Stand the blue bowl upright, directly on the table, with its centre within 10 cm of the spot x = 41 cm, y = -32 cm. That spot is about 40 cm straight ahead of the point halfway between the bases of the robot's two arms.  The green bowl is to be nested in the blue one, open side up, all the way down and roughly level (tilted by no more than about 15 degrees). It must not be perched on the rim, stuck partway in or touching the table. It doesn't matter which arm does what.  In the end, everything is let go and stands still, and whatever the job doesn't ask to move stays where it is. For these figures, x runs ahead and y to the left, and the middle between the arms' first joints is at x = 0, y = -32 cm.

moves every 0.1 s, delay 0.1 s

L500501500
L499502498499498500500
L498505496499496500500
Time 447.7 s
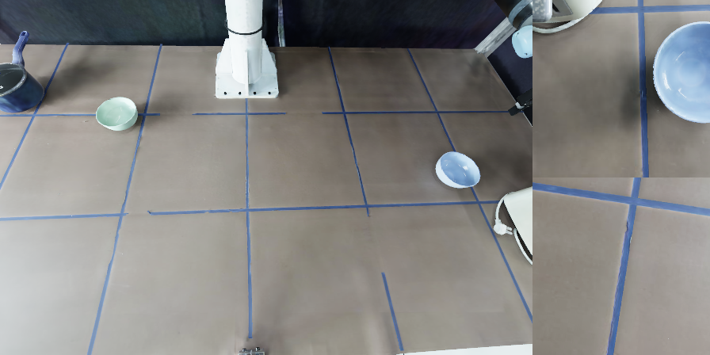C565 R290632330499600501402500480087 L701624360500600501400500498088

L497509493498493500500
L496513491497489500500
L494516489497486500500
L492520487496484501500
L491522486495481501500
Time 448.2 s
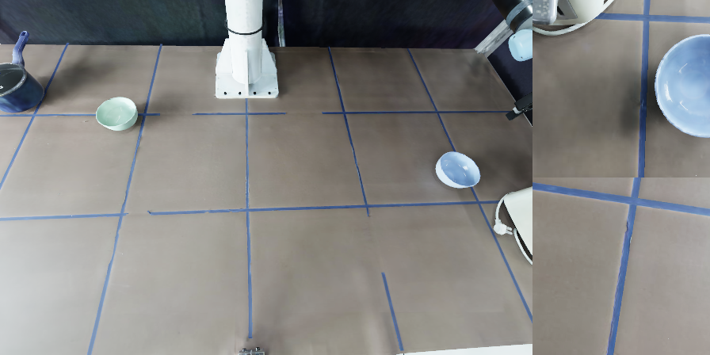C565 R290632330499600501402500480087 L700627357500600499401500490088

L489525486495479502500
L487526486494477503500
L484527486494476504500
L482528487494475505500
L481528489494475506500
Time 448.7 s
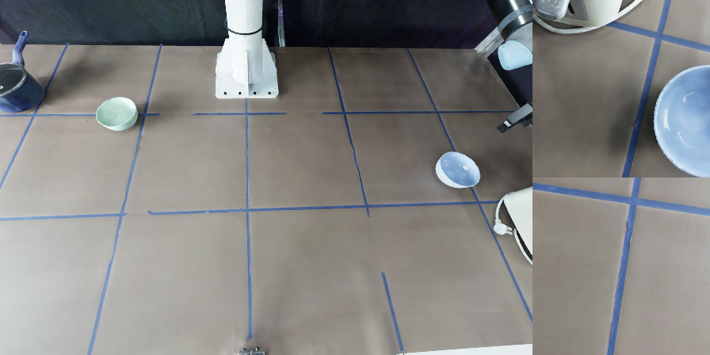C565 R290632330499600501402500480087 L696635352498600492406496466088

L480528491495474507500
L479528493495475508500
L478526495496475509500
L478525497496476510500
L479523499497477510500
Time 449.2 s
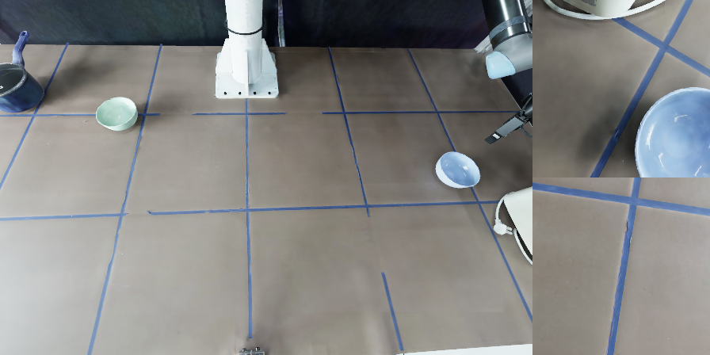C565 R290632330499600501402500480087 L690642350494599487417487445088

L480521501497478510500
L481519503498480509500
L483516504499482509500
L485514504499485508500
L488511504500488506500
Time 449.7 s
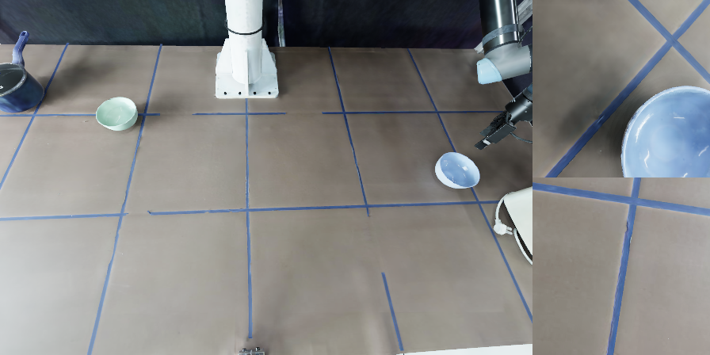C565 R290632330499600501402500480087 L684648350487597481434477428088

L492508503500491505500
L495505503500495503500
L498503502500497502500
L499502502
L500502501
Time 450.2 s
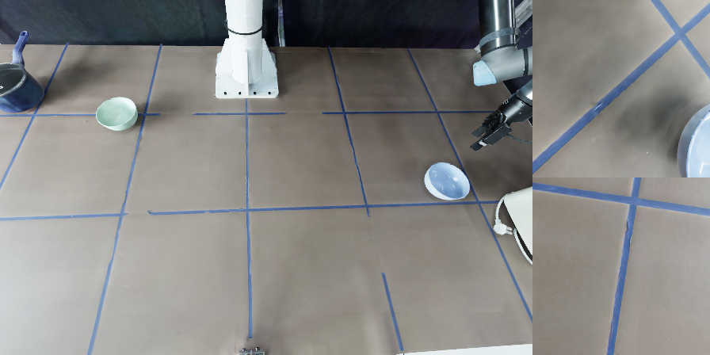C565 R290632330499600501402500480087 L682650350484597480440475424088

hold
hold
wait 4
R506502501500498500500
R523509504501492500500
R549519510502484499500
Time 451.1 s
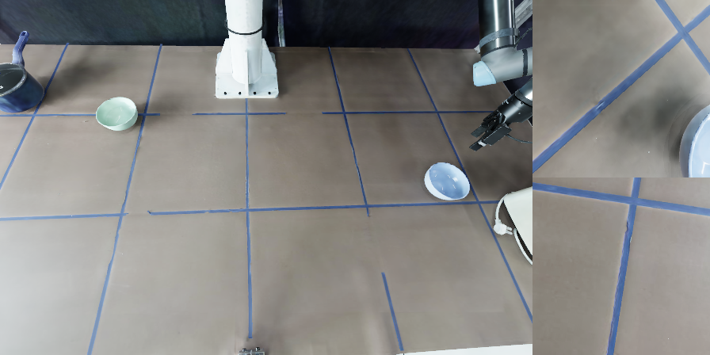C565 R291632330499600501402500479087 L682651351484597480441475424088

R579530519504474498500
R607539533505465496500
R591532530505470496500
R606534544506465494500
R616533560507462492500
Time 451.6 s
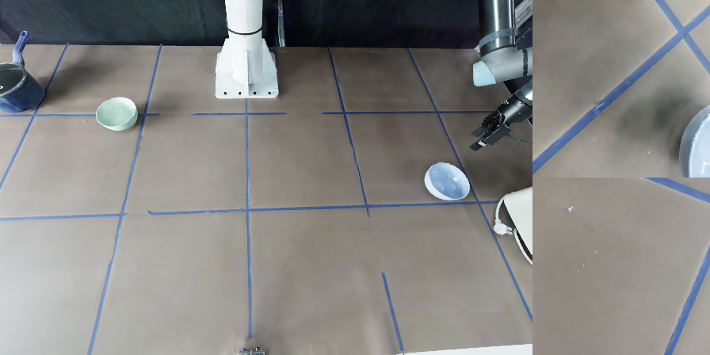C565 R315641336501600506412504453087 L682651351484597480441475424088

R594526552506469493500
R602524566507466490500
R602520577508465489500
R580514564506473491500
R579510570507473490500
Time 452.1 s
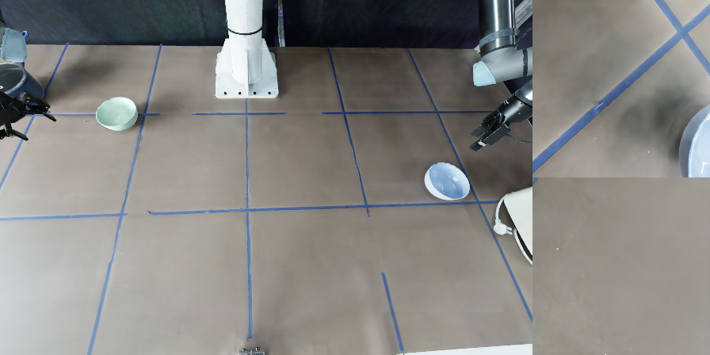C565 R346649355507599514435515426087 L682651350484597480441475424088

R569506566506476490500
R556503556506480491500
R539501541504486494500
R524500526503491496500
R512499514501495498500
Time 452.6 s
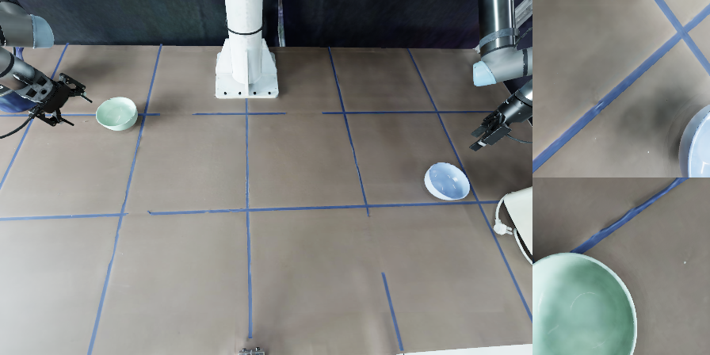C565 R363651371511597521453524415087 L682651350484597480441475424088

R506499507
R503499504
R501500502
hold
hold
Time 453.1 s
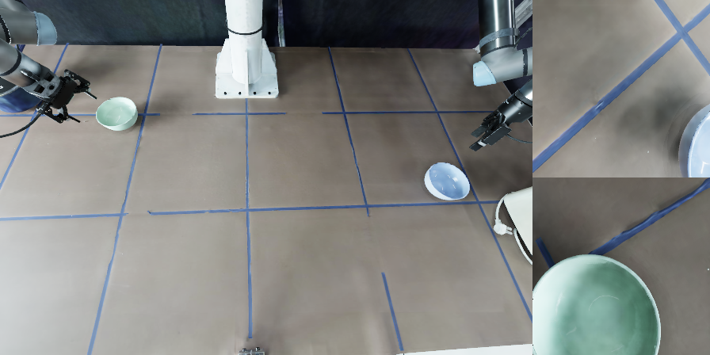C565 R365651373512597522455525414087 L682651350484597480441475424088

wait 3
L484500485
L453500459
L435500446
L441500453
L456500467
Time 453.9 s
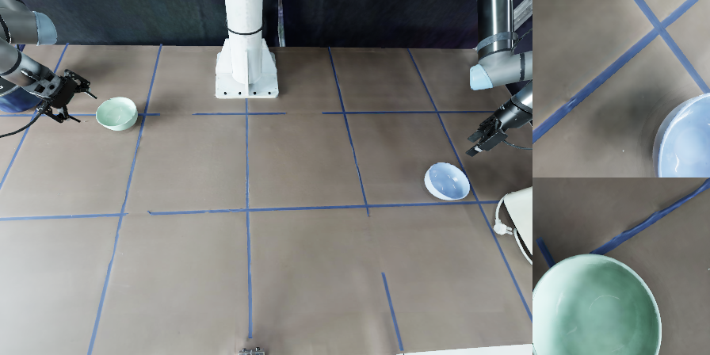C565 R365651373512597522455525414087 L672650341484597480441475424088

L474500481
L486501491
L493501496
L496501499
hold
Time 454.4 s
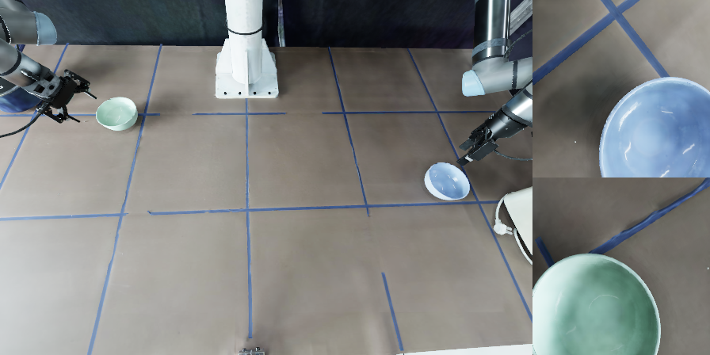C565 R364651373511597522455525414087 L665650337484597480441475424088

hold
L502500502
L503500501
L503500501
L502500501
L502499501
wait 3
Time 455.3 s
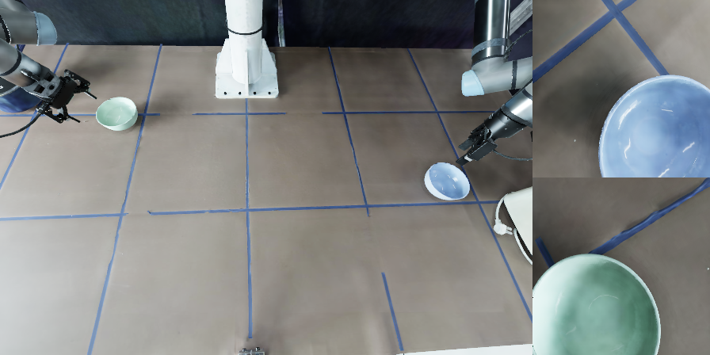C565 R365651373512597522455525414087 L665651337484597480441475424088

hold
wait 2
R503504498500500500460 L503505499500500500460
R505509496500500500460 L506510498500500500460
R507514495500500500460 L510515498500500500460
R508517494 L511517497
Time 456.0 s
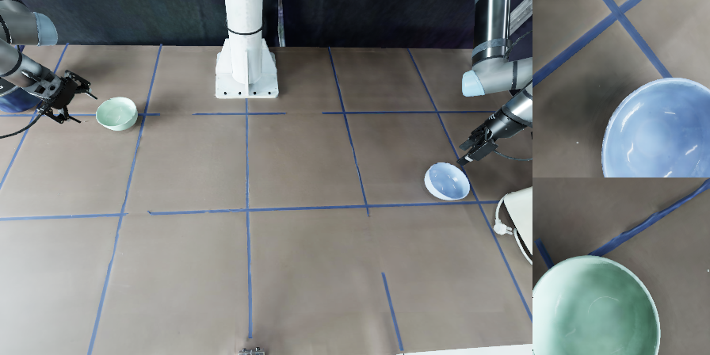C565 R365652372512597522455525414076 L667652337484597480441475424080

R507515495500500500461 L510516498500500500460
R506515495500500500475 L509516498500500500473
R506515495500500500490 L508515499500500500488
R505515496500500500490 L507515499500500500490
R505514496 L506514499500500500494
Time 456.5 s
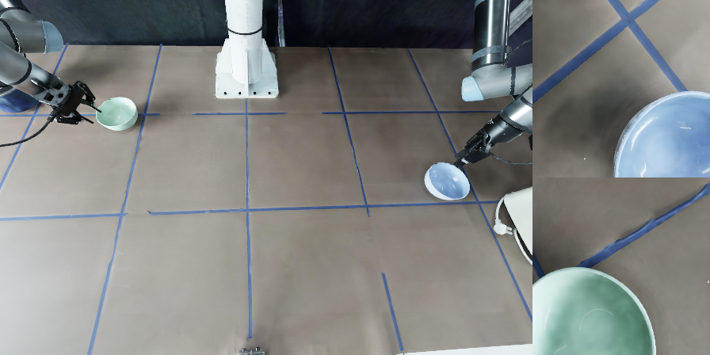C565 R367656371512597522455525414037 L670656336484597480441475423039

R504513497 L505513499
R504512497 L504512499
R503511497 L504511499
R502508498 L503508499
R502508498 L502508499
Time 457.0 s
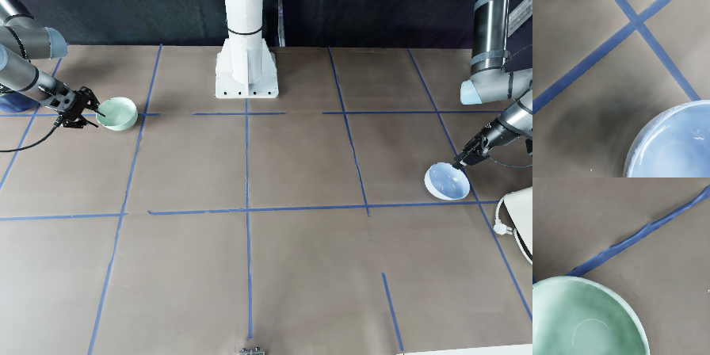C565 R368659370512597522455525414038 L671659336484597480441475423038

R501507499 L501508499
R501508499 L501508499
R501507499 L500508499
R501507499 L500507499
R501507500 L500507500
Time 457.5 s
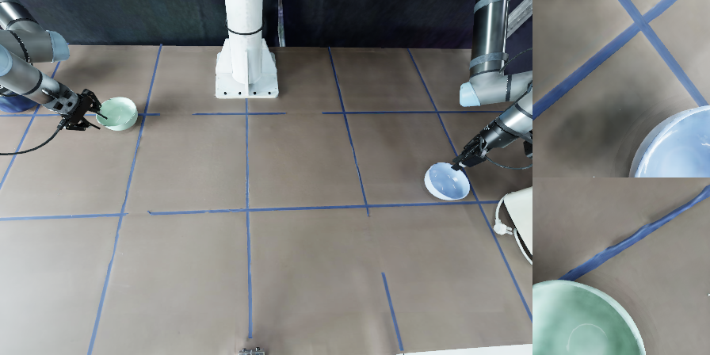C565 R369662369512597522455525414038 L672662336484597480441475423038

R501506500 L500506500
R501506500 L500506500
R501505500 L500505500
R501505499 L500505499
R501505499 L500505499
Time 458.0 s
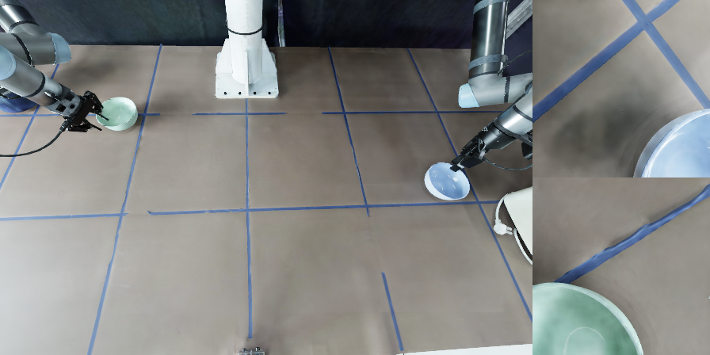C565 R369663369512597522455525414038 L673663336484597480441475423038

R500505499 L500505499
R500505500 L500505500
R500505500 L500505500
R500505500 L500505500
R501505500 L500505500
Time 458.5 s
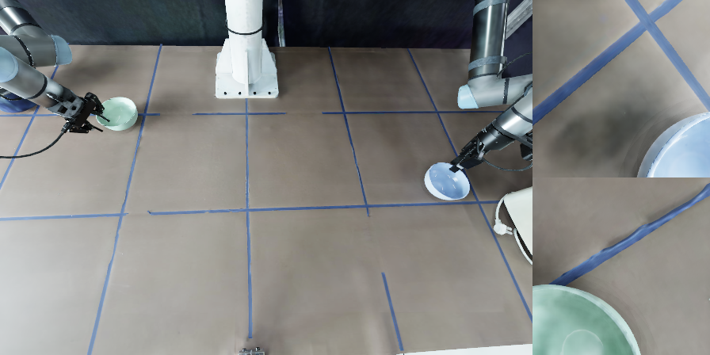C565 R369665369512597522455525414038 L673665336484597480441475423038

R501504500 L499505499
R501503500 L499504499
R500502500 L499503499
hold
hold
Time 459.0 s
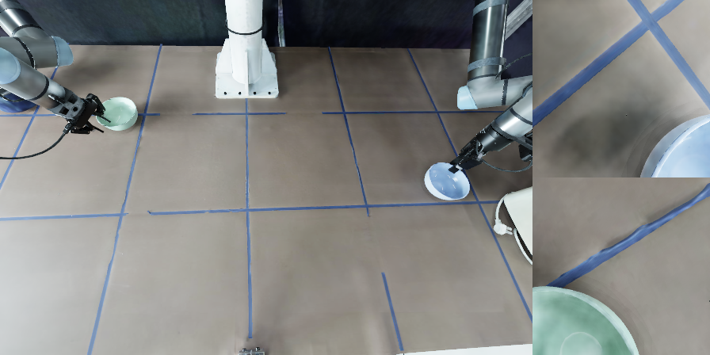C565 R370665369512597522455525414038 L673666336484597480441475423038

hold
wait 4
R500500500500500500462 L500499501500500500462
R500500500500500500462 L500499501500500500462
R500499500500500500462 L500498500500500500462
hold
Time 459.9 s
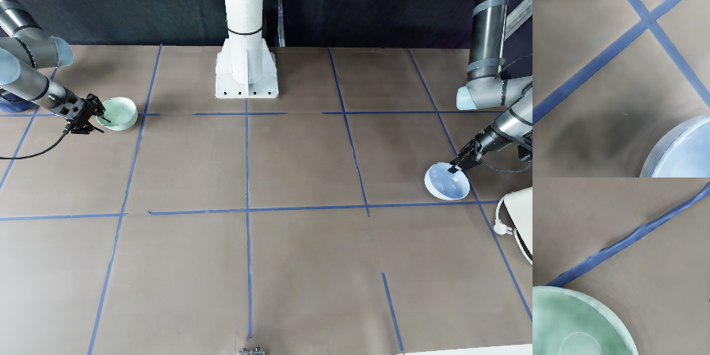C565 R369666369512597522455525414027 L673666336484597480441475423030

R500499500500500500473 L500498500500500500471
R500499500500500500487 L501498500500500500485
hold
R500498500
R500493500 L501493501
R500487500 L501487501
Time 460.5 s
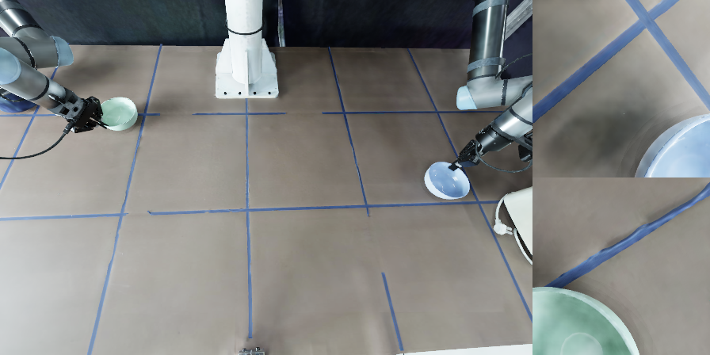C565 R370665369512597522455525414004 L673665336484597480441475423003

R499482500 L500482500
R499478500 L500478500
R499477500 L500476500
R499476500 L500475500
R499476500 L500475500
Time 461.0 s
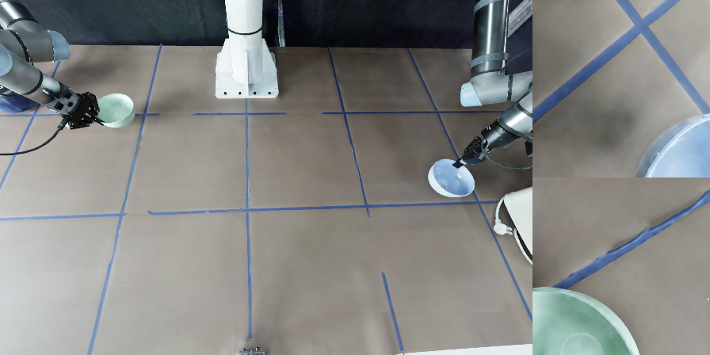C565 R370659369512597522455525414004 L673660336484597480441475423003

R499480500 L500480500
R499486500 L500486500
R500492500 L500491500
R500496500 L500495500
L500497499
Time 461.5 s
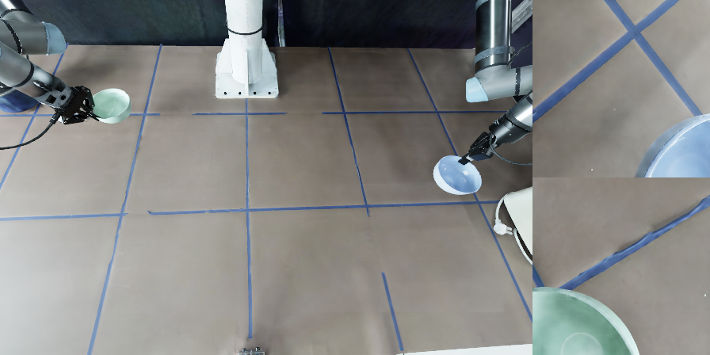C565 R370655369512597522455525414004 L673655336484597480441475423003

hold
hold
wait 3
L488502494500502499497
L457505478501508498497
L407510459501516497497
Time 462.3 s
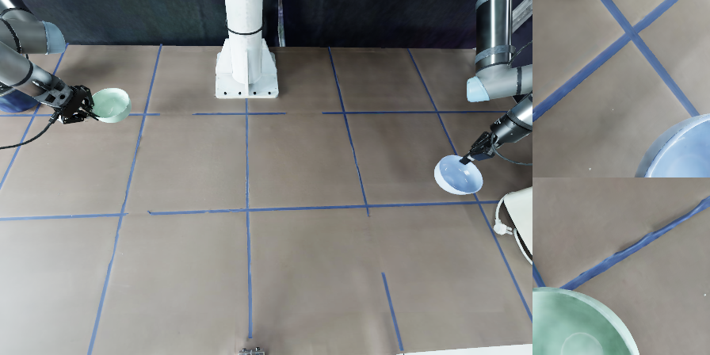C565 R370654369512597522455525414004 L672654335484597480440475424003

L345514445501526496497
L361512453501523497497
L391509468501518498497
L353510474501523498497
L386507483501518498497
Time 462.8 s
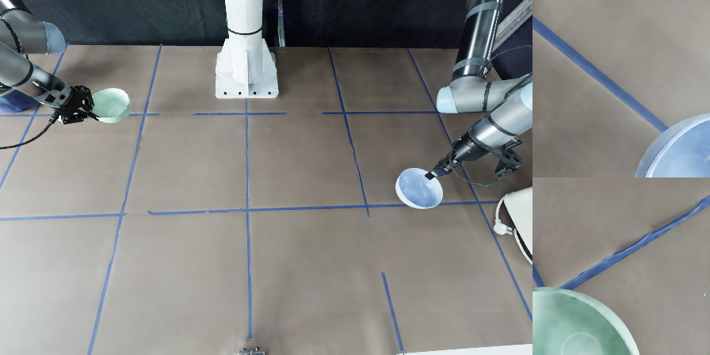C565 R370654369512597522455525414004 L636657322484597485425478438003

L322507490501526498497
L356504496501521499497
L388503501501516499497
L344498516500523500497
L378498516500518500497
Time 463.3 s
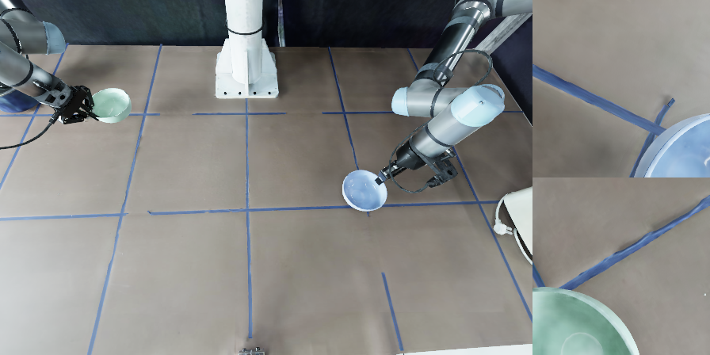C565 R370655369512597522455525414004 L594659319482598489413479455003

L322491537500526502497
L358491533500520502497
L393492528501515501497
L367484546501519502497
L399487538501515501497
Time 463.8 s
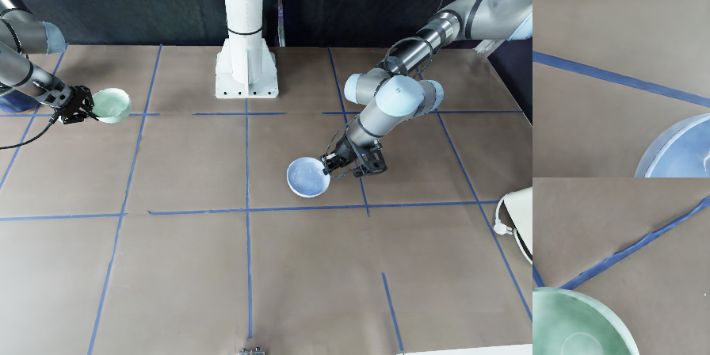C565 R370655369512597522455525414004 L553657326479598493406478474003

L370478557500520503497
L400482546500516502497
L394477555500517503497
L412478549500514503497
L435483537500510502497
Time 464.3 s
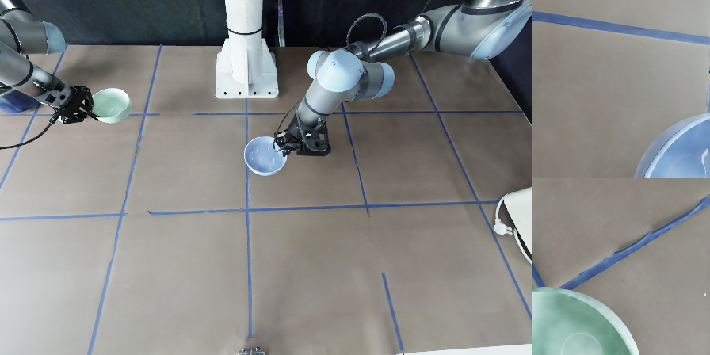C565 R370655369512597522455525414004 L520651341476597498403476491003

L458489525500506501497
L477494515500503501497
L489497508
L494499505
L497499503
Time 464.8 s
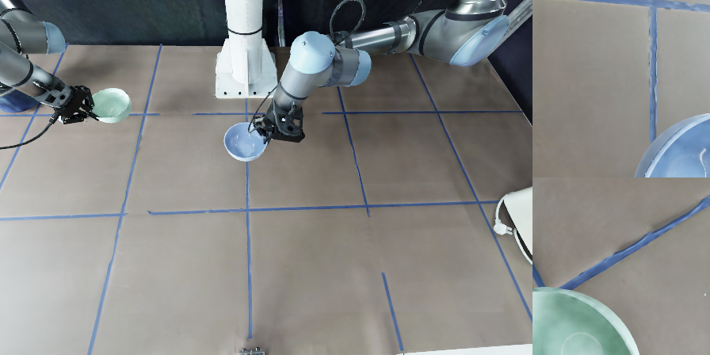C565 R370655369512597522455525414004 L510648346475597499403475496003

L498500502
hold
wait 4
L501506499
L501512499
L501518499
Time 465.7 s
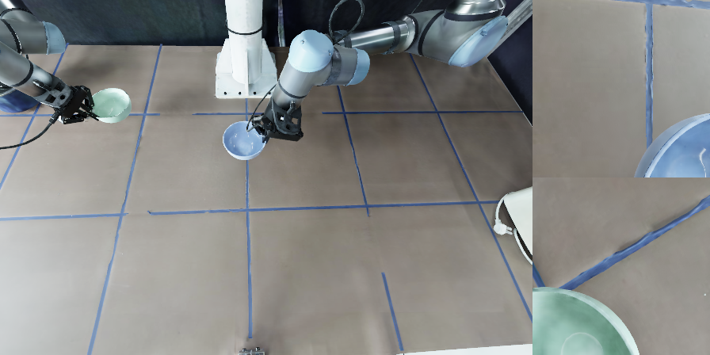C565 R370655369512597522455525414004 L509648347474597499403474496003

L501522500
L502523500
L502523500
L502520500
L502519500
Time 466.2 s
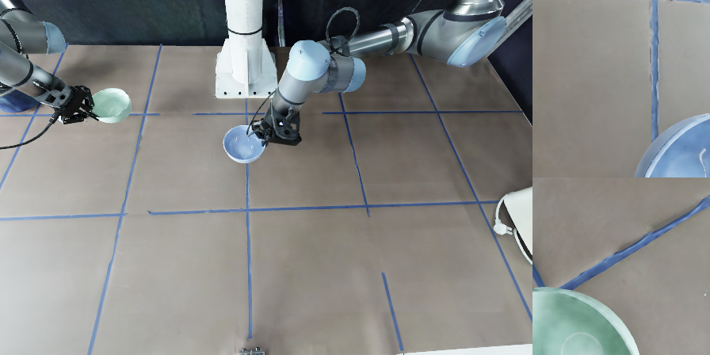C565 R370655369512597522455525414004 L509654347474597499403474496003

L502517500
L502516500
L501515500
L501514500
L501513501
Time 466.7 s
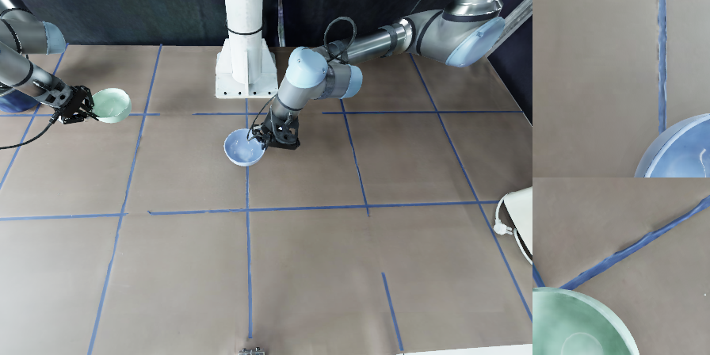C565 R370655369512597522455525414004 L509658347474597499403474496003

L501512501
L501510500
L502510500
L502509500
L502508500
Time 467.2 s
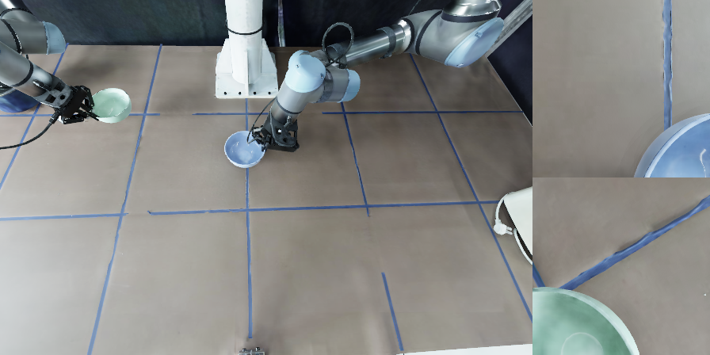C565 R370655369512597522455525414004 L509661347474597499403474496003

L502508500
L502507500
L502507500
L502506500
L501506500
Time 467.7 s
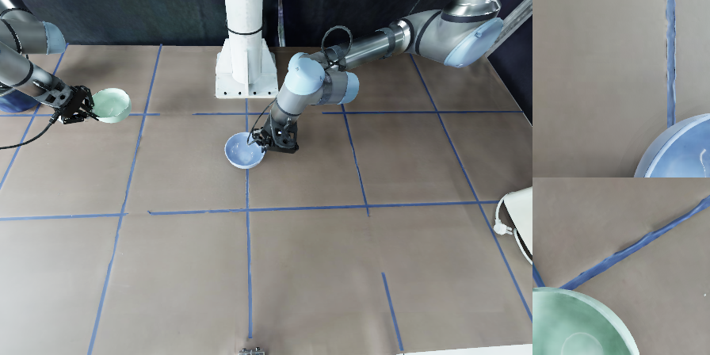C565 R370655369512597522455525414004 L509663347474597499403474496003

L501506500
L501506501
L501506501
L501506500
L501506500
